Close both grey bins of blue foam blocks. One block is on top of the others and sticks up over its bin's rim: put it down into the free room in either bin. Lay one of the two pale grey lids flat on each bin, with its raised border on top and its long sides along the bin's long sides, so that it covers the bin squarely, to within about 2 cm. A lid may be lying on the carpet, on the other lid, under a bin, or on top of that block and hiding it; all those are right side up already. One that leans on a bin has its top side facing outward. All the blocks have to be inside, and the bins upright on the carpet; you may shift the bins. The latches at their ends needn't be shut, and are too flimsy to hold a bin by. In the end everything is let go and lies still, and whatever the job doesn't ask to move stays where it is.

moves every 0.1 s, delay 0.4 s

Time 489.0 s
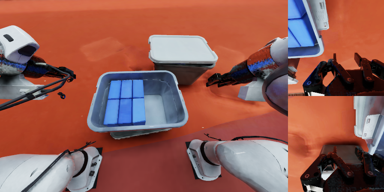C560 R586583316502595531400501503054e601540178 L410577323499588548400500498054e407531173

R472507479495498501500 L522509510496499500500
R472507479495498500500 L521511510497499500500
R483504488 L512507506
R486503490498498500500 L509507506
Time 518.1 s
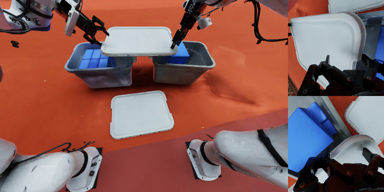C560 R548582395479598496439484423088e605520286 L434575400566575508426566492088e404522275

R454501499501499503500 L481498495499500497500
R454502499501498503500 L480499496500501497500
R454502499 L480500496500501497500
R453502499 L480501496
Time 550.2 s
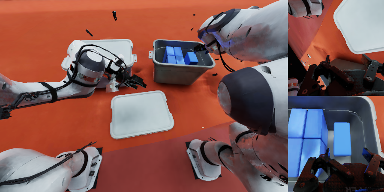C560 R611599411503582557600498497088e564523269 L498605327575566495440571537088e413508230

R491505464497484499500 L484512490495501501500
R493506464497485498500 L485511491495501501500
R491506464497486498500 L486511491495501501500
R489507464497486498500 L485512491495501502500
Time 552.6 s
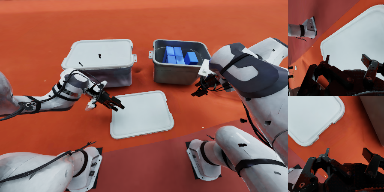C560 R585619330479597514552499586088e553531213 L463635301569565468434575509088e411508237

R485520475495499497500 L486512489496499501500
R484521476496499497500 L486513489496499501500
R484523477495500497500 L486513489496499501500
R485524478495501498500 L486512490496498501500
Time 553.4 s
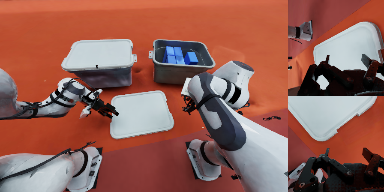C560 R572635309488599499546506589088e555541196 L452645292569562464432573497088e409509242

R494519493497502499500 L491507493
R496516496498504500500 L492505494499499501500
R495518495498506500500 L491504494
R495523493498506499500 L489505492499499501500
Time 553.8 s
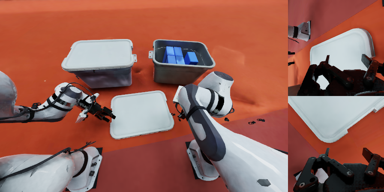C560 R567646301491599491547512587088e557541194 L447649287570562463432572491088e408509244

R498513497500503499500 L493503496
R499510498499503500500 L495502497
R500510498499504500500 L495502497499499500500
R500513498499504500500e492502506 L493503496
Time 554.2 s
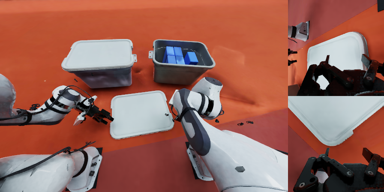C560 R564653298491599488552515584088e555540197 L443652284570562464431572489088e408509245

R500510499500503500500e493505503 L494503497
R499508499500503499500 L496502497
R500507499 L496502497
R500508499499503500500 L495502497500499501500
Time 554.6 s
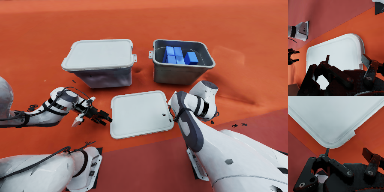C560 R564658297491599488556515581088e554539199 L441652282570561464431572487088e407509245

R500508499499503500500 L495502497
R500505500 L497501498
R499502500
hold
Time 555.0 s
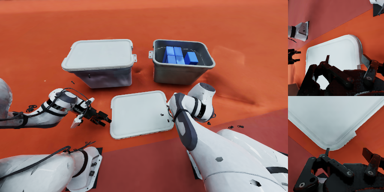C560 R563661297491599488559515579088e552540200 L440653281571561464431572487088e407509245

hold
hold
hold
hold
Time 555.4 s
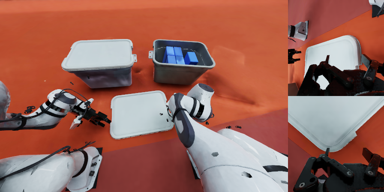C560 R563662297491599488560516578088e551540202 L439653281571562465431571486088e406509244

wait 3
R497511500 L502510501
R493522500 L505520502
R493524501 L507524503
R494518503 L507520503
R495512501 L506511503
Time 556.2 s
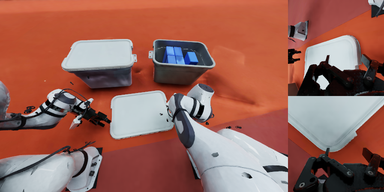C560 R563663296491599488561515578088e551540203 L439654281570562465431571486088e406509246

R494510499 L507509502
R492506500 L509506502
R492504500 L510505502
R491502500 L510502502
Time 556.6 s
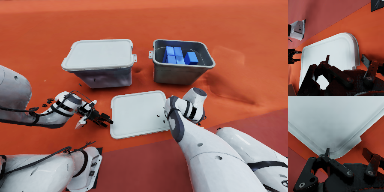C560 R560671296491599488561515578088e547539208 L441662281570562464431571486088e407512256

R491501499 L510501502
R490501499 L509500502
R488501499 L510500502
R489498499 L511497503
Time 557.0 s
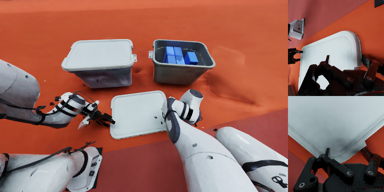C560 R558673296491599488561515578088e546540208 L444664282570562464431571486088e408513259

R489495500 L511494504
R490488502 L511486505
R489482505 L511479506
R490474505 L512470507
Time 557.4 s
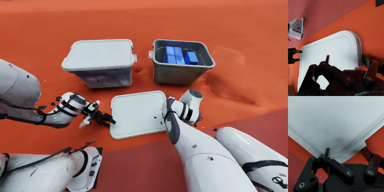C560 R558673296492599488561514578088e547540208 L444664282570562464430570486088e409513259

R490469506 L512465507
R489479503 L511475505
R487492499 L509488501
R487500498 L509498499500500497500
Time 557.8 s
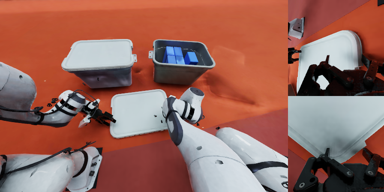C560 R558669297493599488562514578088e549539206 L445660284569563465429570487088e409511254

R487498500 L509497501
R487497501 L509494503
R487498500 L509494502
R487498500 L509494502
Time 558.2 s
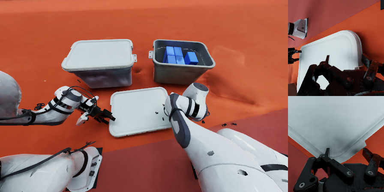C560 R559663298493599488562514578088e551539203 L446654285569563465429570487088e408509246

R487498500 L509494502
R487498500 L509494502
R487498500 L509494502
R487498500 L509494502
R487498500 L509494502
R487498500 L509494502
R489491498 L512487501
R491484496500500503500 L514480500
R495469492500501502500 L520466498502501498500
R496460488 L523458497503501498500
R497451486499501502500 L526450496503501499500
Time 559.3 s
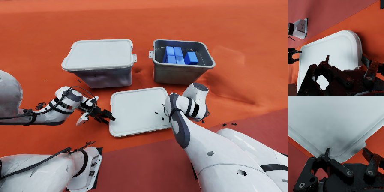C560 R559663298493599488562514578088e552539202 L446654285569563465430570487088e408509245

R496449485499501504500 L527447495503501498500
R498447487499501504500 L529446497504502498500
R498447489499501504500 L529447498503501497500
R498447490498501503500 L529447500503501497500
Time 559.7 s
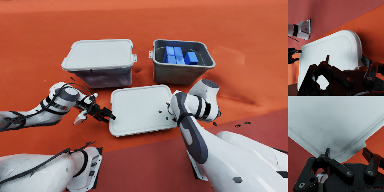C560 R563651296494599490564512576088e557543193 L450642285568565466429570490088e408508230

R499447491499501503500 L530446501503501497500
R501446493499500504500e493510499 L532446503503502497500
R502447493499500504500e491505503 L533447503503502497500
R502448496499500504500 L533448507503501497500
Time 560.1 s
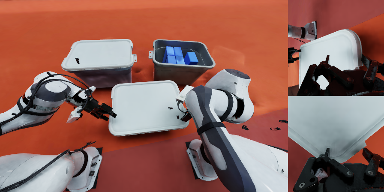C560 R570632292493599490566512574088e563551182 L456623284567567469428569496088e407512206

R503448499499501504500 L535448508504501497500
R505451502499501504500 L536450510504501496500
R506452504499500504500 L537451513503501496500
R507455509499500504500 L538454518503502497500e505492515
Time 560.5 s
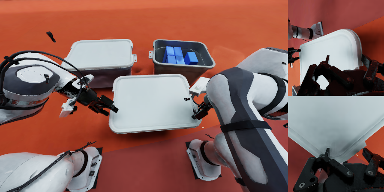C560 R577613291493599490569512572088e560554182 L463604287566569471428569501088e406516195

R508457511499500504500 L539456521503502497500
R507463514499500503500 L538462523502502497500
R505468515499500503500 L536467523502501496500
R503475516499500503500 L534473523502501497500
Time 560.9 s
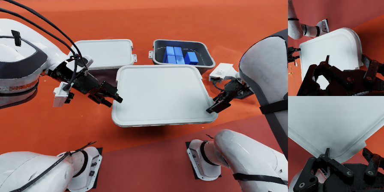C560 R585594293493599491571512569088e558547189 L472586292566571474428569506088e405516194

R503479517499500503500 L534476523503501496500
R502483519499500503500 L533480523503502496500
R501484520 L532482525502501497500
R501487522500500503500 L532485527502501497500
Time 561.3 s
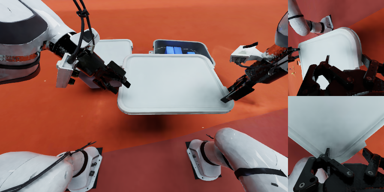C560 R594581300492599491573512567088e559535199 L480573302565572476428569511088e407512203

R501489523 L532486527502501497500
R500492524500500503500 L531489527502502497500
R500493524 L531491527502502497500
R499495525499500502500 L530493529503502497500
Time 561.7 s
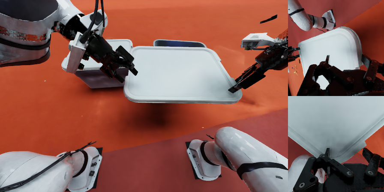C560 R602575310491599491575512565088e563526209 L488567315565573478429568515088e410509215

R498497525 L530495528503501497500
R498499526499500502500 L529496528502501497500
R498500526500501502500 L529496528502502497500
R497501527 L529498529502502497500
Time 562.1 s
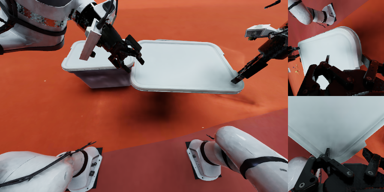C560 R607573319491599491575513564088e567520217 L493565326565573479429568518088e412508227

R497502527 L528499528503502497500
R497503527499500502500 L528500527503501496500
R497504527 L529500527503501496500
R497505529 L528502527502501497500
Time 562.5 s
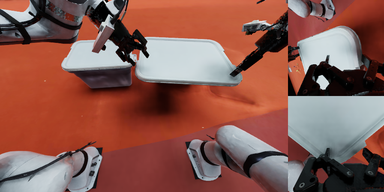C560 R612574330491599491577513563088e572515227 L499567340565574481430568521088e415509239

R498506530 L529503527502501497500
R498507531 L529503526502500497500
R498507531 L529503526503500497500
R497508531 L528504525503500497500
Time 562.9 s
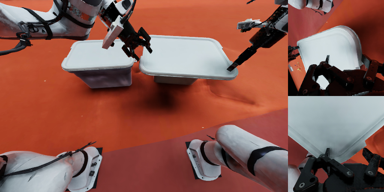C560 R616577341491599491578513562088e580511237 L503570353565574483430567524088e418511251

R497508531 L528505526502500496500
R497509531 L528506525502500496500
R497509531 L528506525503501496500
R498509531 L528505525503501497500
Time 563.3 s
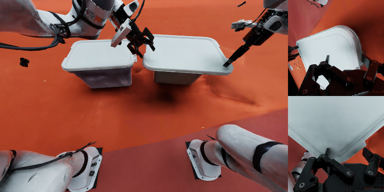C560 R621581354491599491578513562088e589509247 L508574365565574486430566526088e420516263

R497509531 L528505525502500497500
R497510531 L528506525502500496500
R497510530 L528507524503500496500
R498510530 L527507524503500496500
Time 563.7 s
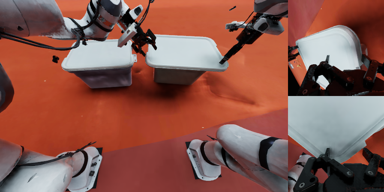C560 R625586366491599491578513562088e601509257 L512580378566574489431566529088e423522274

R499510530 L527506524503500497500
R500510530 L527506524502500497500
R501510530 L526506524502500497500
R502508527 L526504522502501496500
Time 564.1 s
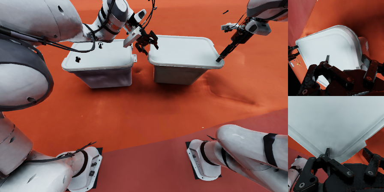C560 R630592378491599491578513562088e612513268 L517586390567574493431566530088e427530284

R501505522500500501500 L524501518502501496500
R499502517 L522499513501501497500
R497503512 L519500507
R496506508 L516502503501500497500
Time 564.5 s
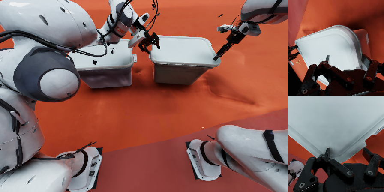C560 R635598390490599491577513562088e622519278 L521591401567574496431565532088e431542292

R495507506 L515502501501500497500e505506502
R494503504 L514498499501500497500
R493501503 L512497497500501497500
R493502502 L511499496
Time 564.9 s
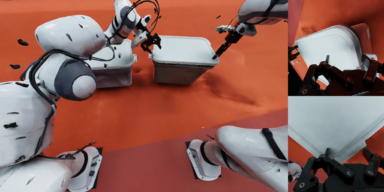C560 R638601396491599491578513562088e626524284 L525595408568574497431564534088e434552298

R493503501 L510500496
R493504501 L510500496
R494504501 L510503496
R494505501 L509504496
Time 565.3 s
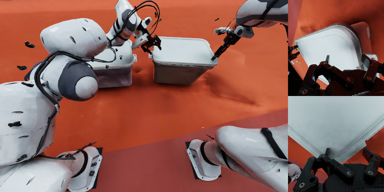C560 R639604397490599491578513562088e627525286 L525597409568574498431564534088e435554299

R494504501 L510504496
R494504501 L510504496
R494504501 L510503496
R494504501 L510503496
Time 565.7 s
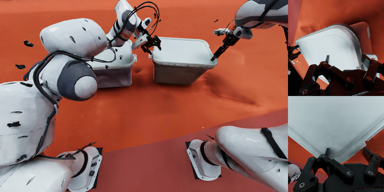C560 R639605397490599491578513561088e627525286 L525598409568573498432565534088e435553299

R494504501 L510503496
R494504501 L510503496
R494504501 L510503496
R494504501 L510503496
R494504501 L510503496
R494504501 L510503496
R494504501 L510503496
R494504501 L510503496
R494504501 L510503496
R501503500500499502500 L502502497
R509502499 L494502498
R515489499 L489488498
R520475498499500500500 L485470500
R516461488 L490457489
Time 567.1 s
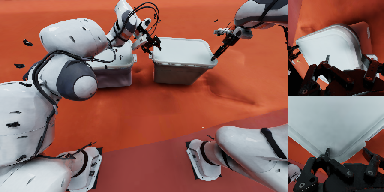C560 R639605397490599491578513562088e627525286 L525598409568573498432565534088e434553299

R510457479 L495459480
R506459470 L500462472
R505460466 L501460468
R503477478 L501477480
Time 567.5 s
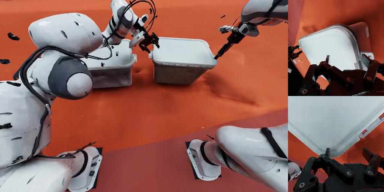C560 R643599397488599491577515562088e628526286 L521591408569572497433566535088e432549297

R503493491 L500494494
R502505500 L501505503
R504501500 L501501502
R504496498 L501494499
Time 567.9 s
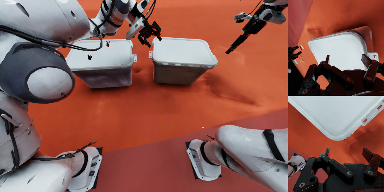C560 R645583387488599491577515562088e624520279 L520575398569572497433565535088e430537289

R503496497 L501496498
R502499498
R502500499
hold
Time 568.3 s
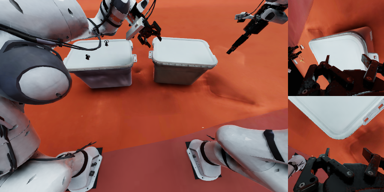C560 R645583386488599491577516562088e624519278 L520576397569572497433566535088e429536288

hold
hold
hold
hold
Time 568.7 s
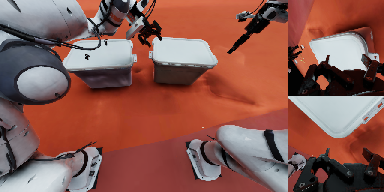C560 R645583386488599490577515562088e624519278 L521575397569572497433566534088e429535288

hold
hold
hold
hold
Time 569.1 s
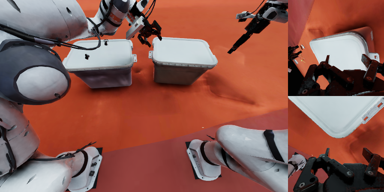C560 R646583386488599490577515562088e624519278 L521575397570572497433566534088e429535288

hold
hold
hold
hold
